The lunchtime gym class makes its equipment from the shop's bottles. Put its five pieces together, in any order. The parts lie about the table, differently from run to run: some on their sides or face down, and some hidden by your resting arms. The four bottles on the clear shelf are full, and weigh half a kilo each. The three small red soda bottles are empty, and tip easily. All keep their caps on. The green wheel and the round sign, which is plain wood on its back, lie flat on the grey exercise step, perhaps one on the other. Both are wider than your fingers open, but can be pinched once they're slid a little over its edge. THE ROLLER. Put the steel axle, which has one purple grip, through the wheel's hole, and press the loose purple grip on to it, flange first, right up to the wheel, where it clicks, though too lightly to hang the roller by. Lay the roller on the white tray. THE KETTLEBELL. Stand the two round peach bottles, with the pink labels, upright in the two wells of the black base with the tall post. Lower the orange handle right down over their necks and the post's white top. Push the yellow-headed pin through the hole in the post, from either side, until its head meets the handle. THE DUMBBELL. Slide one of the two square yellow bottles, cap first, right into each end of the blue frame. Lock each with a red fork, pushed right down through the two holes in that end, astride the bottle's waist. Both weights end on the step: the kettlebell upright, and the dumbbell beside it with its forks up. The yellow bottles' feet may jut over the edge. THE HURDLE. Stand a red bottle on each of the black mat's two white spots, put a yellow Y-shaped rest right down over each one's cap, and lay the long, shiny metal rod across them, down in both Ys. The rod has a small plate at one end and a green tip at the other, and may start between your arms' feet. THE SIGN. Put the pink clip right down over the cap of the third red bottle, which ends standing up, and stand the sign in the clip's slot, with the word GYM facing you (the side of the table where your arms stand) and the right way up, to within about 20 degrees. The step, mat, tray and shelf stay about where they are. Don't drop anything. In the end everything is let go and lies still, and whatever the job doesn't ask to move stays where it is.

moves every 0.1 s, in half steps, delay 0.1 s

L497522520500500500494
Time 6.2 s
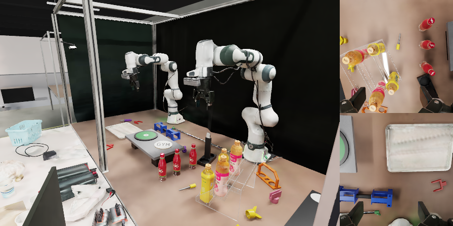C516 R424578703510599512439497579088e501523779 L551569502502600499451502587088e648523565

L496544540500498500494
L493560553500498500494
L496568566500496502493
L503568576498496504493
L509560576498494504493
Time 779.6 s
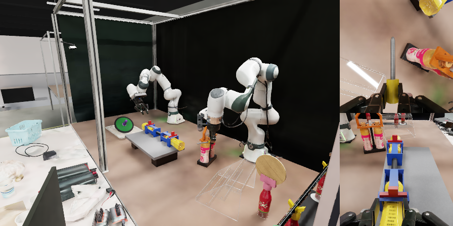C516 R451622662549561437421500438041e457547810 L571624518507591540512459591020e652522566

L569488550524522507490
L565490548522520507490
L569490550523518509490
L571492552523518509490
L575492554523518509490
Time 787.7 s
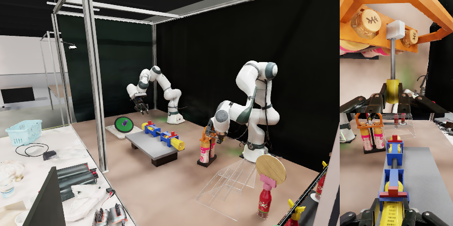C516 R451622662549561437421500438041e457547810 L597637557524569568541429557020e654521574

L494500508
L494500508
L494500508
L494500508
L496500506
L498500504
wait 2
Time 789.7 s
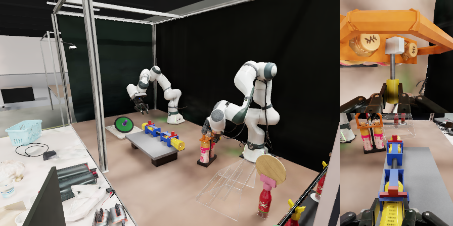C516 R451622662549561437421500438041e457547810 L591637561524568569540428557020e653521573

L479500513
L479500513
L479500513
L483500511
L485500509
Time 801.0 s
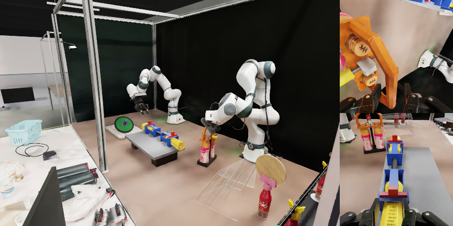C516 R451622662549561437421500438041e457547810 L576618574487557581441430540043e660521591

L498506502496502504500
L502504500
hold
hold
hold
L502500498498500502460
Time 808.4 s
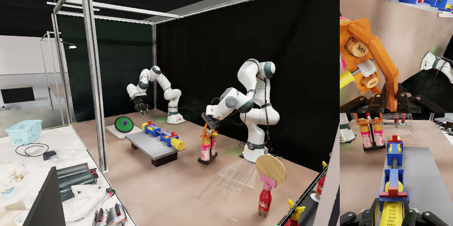C516 R451622662549561437421499438041e457547810 L577613574486561578443431544017e664523598

L504482496
L504482496
L506480494
L506480494
L508478494500494498490
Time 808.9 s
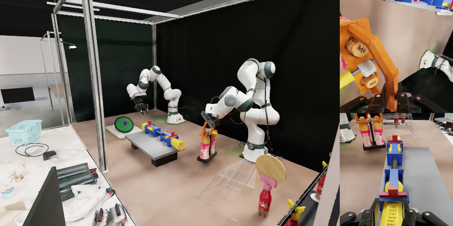C516 R451622662549561437421499438041e457547810 L576610575486561578445430545017e664523598

L507478492498494496490
L507478492498494496490
L504478494500494496490
L502478496502496496490
L500478498506498496490
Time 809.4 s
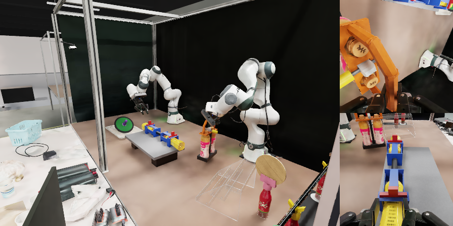C516 R451622662549561437421499438041e457547810 L576607575486561578445430545017e664523599

L498476498508498496490
L498480496508498496490
L496486494506496496490
L496490492506496496490
L497494490506496496490
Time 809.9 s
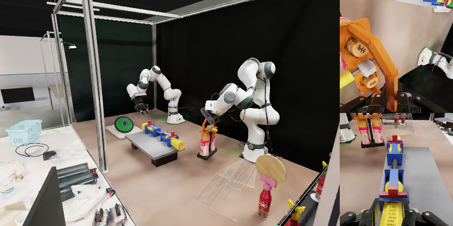C516 R451622662549561437421499438041e457547810 L576605576488560579445429545017e664523599

L497494490504496496490
L497494490504496496490
L497494490504496496490
L497494490504496496490
L497496490506496496490
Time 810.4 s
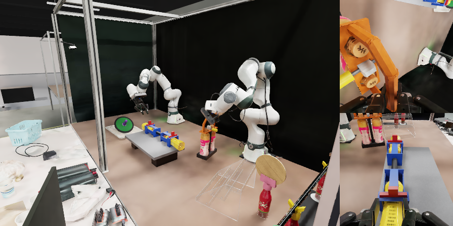C516 R451622662549561437421499438041e457547810 L576605576488560579445429545017e664523599

L497496490504496496490
L498498492504498498490
L498498494
L498500494
L498500494
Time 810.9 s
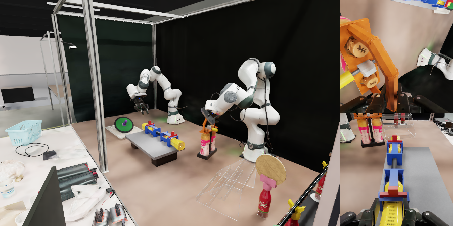C516 R451622662549561437421499438041e457547810 L576604575487559579444430544017e665523599

L498500494
L498500494
L498500494
L498500496
L498500496
hold
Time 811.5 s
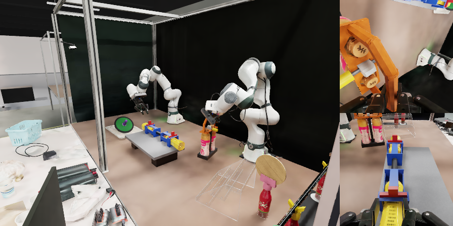C516 R451622662549561437421499438041e457547810 L576604575487559580444430543017e664523598

hold
hold
hold
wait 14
L496454500500496500490
L492410500
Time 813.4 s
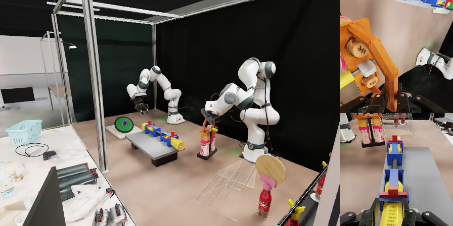C516 R451622662549561437421499438041e457547810 L576604575487558580443429542017e664523597

L484370499500490500490
L478348499498484502490
L472342502494480502490
L466342508494476504490
L452346505496470506490
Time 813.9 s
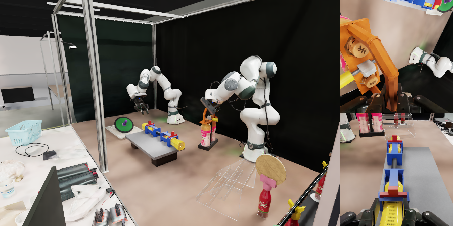C516 R451622662549561437421499438041e457547810 L574582572486558580439431539017e665523598

L442352498496468508490
L424370473498464508490
L411386449500462508490
L408414435500462508490
L401436424502464508490
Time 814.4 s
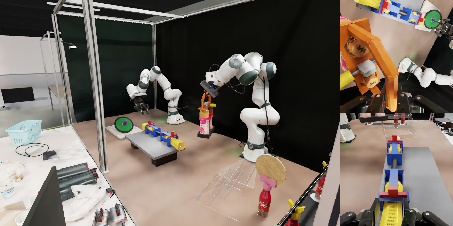C516 R451622662549561437421499438041e457547810 L566558569473561575432433530017e666523600

L395454420505466510490
L408468441505474510490
L406472442505474512490
L404474438505470510490
L398472430505464510490
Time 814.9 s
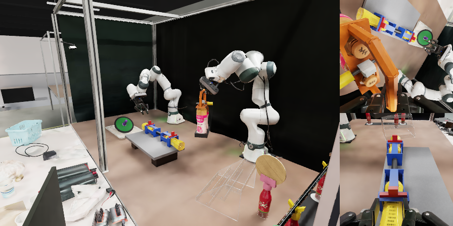C516 R451622662549561437421499438041e457547810 L556554556462562569428434521017e663522594

L413472449505472510490
L409472447503470512490
L400472444503468512490
L390474435501462512490
L407472450501470512490
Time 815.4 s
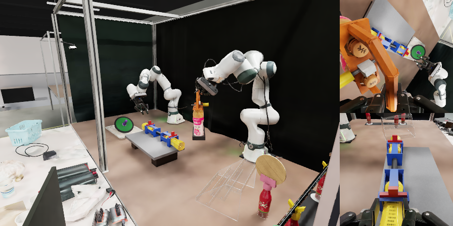C516 R451622662549561437421499438041e457547810 L546554546453562562425434509017e660521589

L399472456503468512490
L391472461503466512490
L377470459501462512490
L366470476501460514490
L363468490501460514490
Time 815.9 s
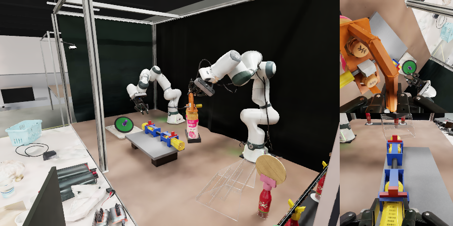C516 R451622662549561437421499438041e457547810 L533554537443563553424435497017e657521585

L364466500501460514490
L369466518501462514490
L376466532501462514490
L380466541499464514490
L387466551499464514490
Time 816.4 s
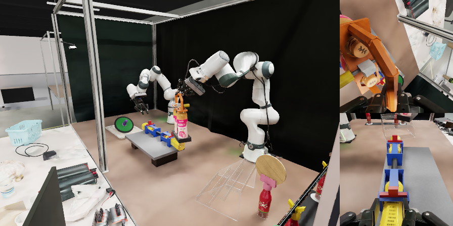C516 R451622662549561437421499438041e457547810 L515554540434563540426435482017e655521585

L391466557499466514490
L397468558497466514490
L422468539495474512490
L426472537493476512490
L424476535491474511490
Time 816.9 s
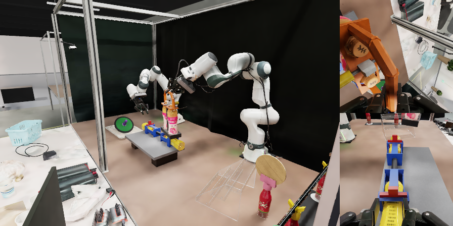C516 R451622662549561437421499438041e457547810 L500554552428562531430435470017e653522588

L412476539491472513490
L426472529491478513490
L429470526493482514490
L429472520493484514490
L423474525493482516490
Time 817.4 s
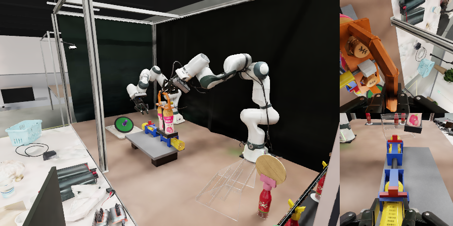C516 R451622662549561437421499438041e457547810 L491557560427564523432436463017e650522587

L418474535493484518490
L424484531493486518490
L429490526493488520490
L433496524495490522490
L436500530498494526490
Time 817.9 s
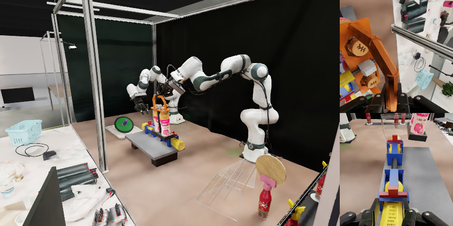C516 R451622662549561437421499438041e457547810 L483564563427568511435437457017e646523577

L439520544500498526490
L445532557498500526490
L454522565495502524490
L462508572493504524490
L470488574492504527490
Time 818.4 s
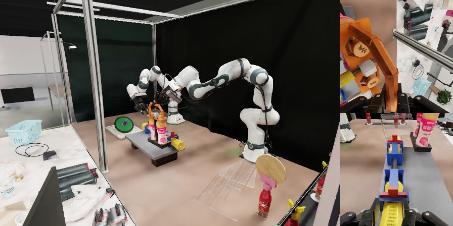C516 R451622662549561437421499438041e457547810 L477579561427568508438439451017e641526563

L474466570490504527490
L476458566488506529490
L478454559488506529490
L479454555488508529490
L479454555490508527490
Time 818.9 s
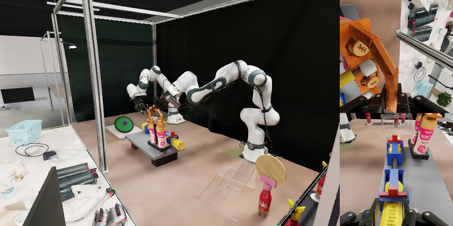C516 R451622662549561437421499438041e457547810 L476586563427568507438439450017e638527561

L479452555490508527490
L479452557490508527490
L480450561490510529490
L480446563490510529490
L480444563492510529490
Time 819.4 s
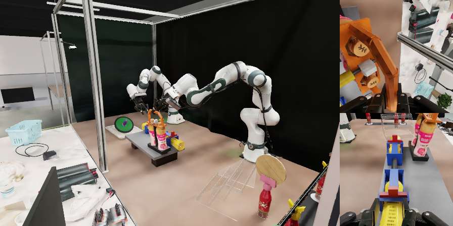C516 R451622662549561437421499438041e457547810 L476590562427568506438439450017e637527561

L480442561490510529490
L480438559490510529490
L482436559490510527490
L484434559490510527490
L484434559490510527490
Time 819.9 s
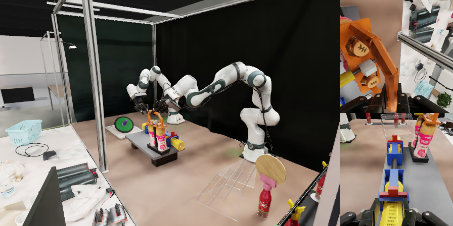C516 R451622662549561437421499438041e457547810 L476591563427568507439439450017e636528560

L484434559490510527490
L484434559490510527490
L484434559490510527490
L484434561490510527490
L485436555491508525490
L488442539493504522490
L491446523495502520490
L491448513495500520490
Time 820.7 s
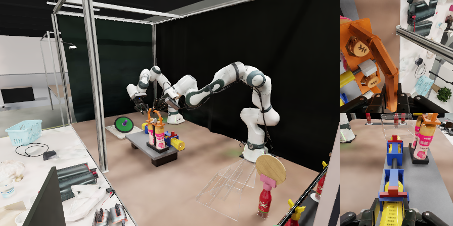C516 R451622662549561437421499438041e457547810 L475590569425566508439436453017e636528561

L491448509495500520490
L493448508495500518490
L493448508495500518490
L493448508495500518490
L493448508495500518490
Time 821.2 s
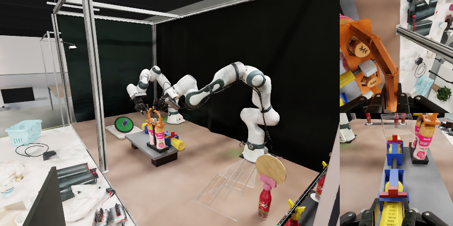C516 R451622662549561437421499438041e457547810 L475590569425566509439436453017e636528561

L493448508495500518490
L493450508495500518490
L496460506495500514490
L502472500494500508490
L504482496494498504490
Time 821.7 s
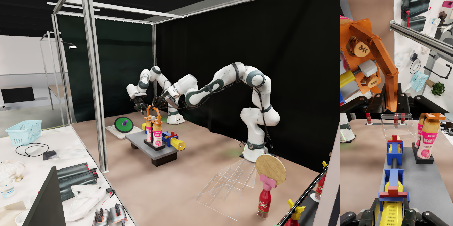C516 R451622662549561437421499438041e457547810 L473585571421561509443432454017e636528562

L504486494494498504490
L504486494496498504490
L504486492496498504490
L504484492496498504490
L504484492496498504490
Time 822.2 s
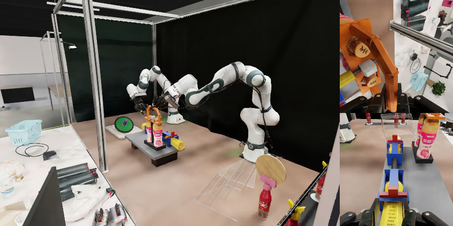C516 R451622662549561437421499438041e457547810 L473585571421561509442432454017e636528562

L504484492496498504490
L504484492496498504490
L504484492496498504490
L504484492496498504490
L504488492
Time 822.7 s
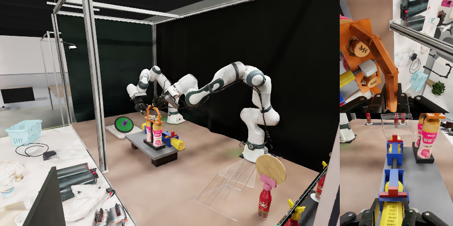C516 R451622662549561437421499438041e457547810 L474585571421560508443431455017e636527562

L502492494
hold
hold
hold
hold
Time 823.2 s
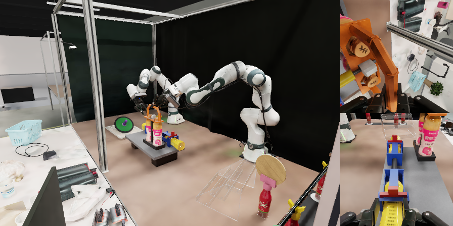C516 R451622662549561437421499438041e457547810 L474583570420560507444430456017e638527563

hold
hold
hold
hold
hold
hold
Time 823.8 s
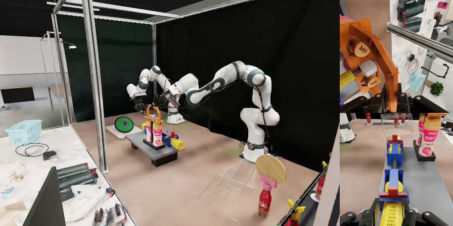C516 R451622662549561437421499438041e457547810 L474583570420560507444430455017e638527563

L498502504
L498502504
L498502504
L498502504
L498502504
L498500504
L498500504
L498500504
L498500504
L498500504
L498500504
L498500504
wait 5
L498508498
L498514498
L498520496
L498526496502500498490
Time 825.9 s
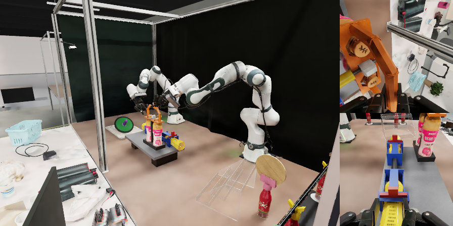C516 R451622662549561437421499438041e457547810 L474584570420560507444430455017e637527563

L496528498
L496528498
L494528498
L494528498
L496522498
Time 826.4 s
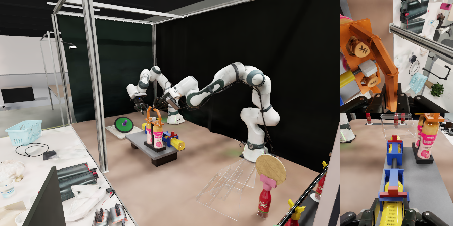C516 R451622662549561437421499438041e457547810 L474588569420560507444431454017e636527563

L496518500
L496514502
L496512502
L496512502
L496514502
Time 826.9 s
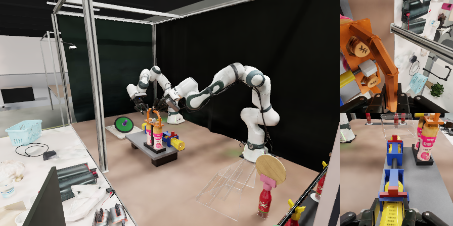C516 R451622662549561437421499438041e457547810 L474590569420560507444431454017e635528562

L498514502
L498516502
L498516502
L498516500
L496514500
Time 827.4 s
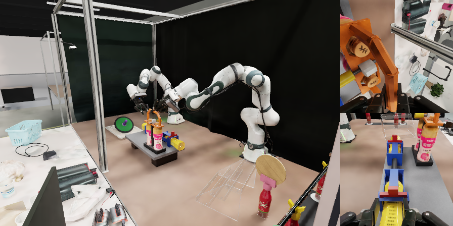C516 R451622662549561437421499438041e457547810 L474591569420560507444431453017e635528562

L496514502
L496514502
L498516502
L498518502
L498520502
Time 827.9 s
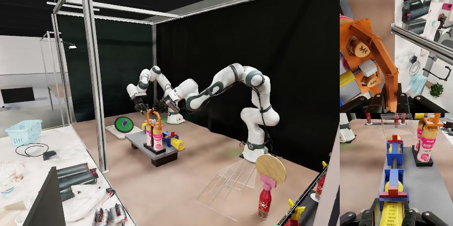C516 R451622662549561437421499438041e457547810 L474592569420560507444431453017e635528562

L498522502
L498524502
L500522502
L500522502
L500522502
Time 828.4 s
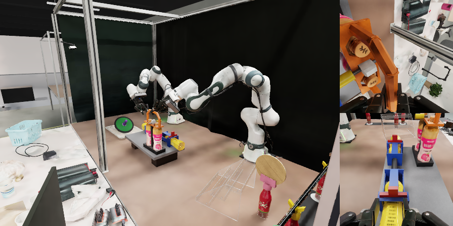C516 R451622662549561437421499438041e457547810 L474592569420559507445431453017e634528562

L500522502
L500522502
L500522502
L500522502
L500522502
L502522502
L502522502
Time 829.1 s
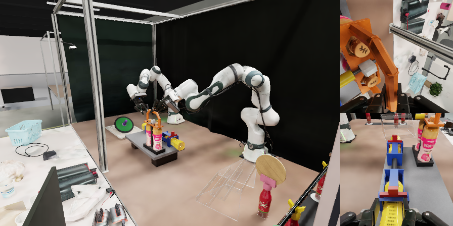C516 R451622662549561437421499438041e457547810 L474592569419559507445430454017e634528562

L502522502
L502522502
L502522502
L502524502
L502526502
L502528502502500494490
L502530502502500494490
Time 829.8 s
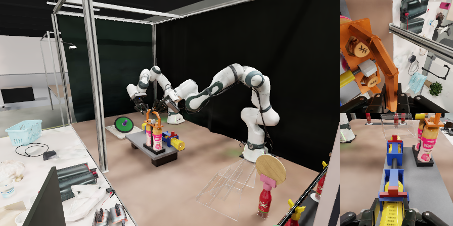C516 R451622662549561437421499438041e457547810 L473592569419559506445430455017e634528562

L502532502502500494490
L504534502502500492490
L504534500502500492490
L504534500502502492490
L506532500502502492490
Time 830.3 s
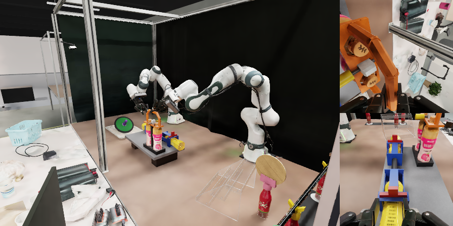C516 R451622662549561437421499438041e457547810 L473592569419558506446429454017e634529562

L506532500502502492490
L506532500502502492490
L506532500502502492490
L506532500502502492490
L506532500502502492490
L506528500500502494490
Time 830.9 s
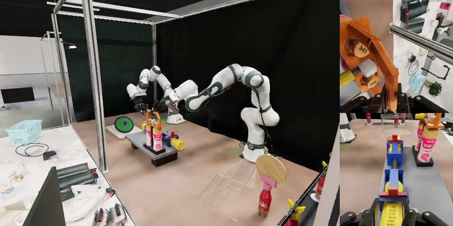C516 R451622662549561437421499438041e457547810 L473593569419558507446430454017e633529562

L506526500500502492490
L506526500500502492490
L506526500500502492490
L506526500500502494490
L506526500500502494490
L506526500500502494490
L506526500500502494490
L506526500500502494490
L506526500500502494490
L506526500500502494536
L506526500500502494536
L506526500500502494536
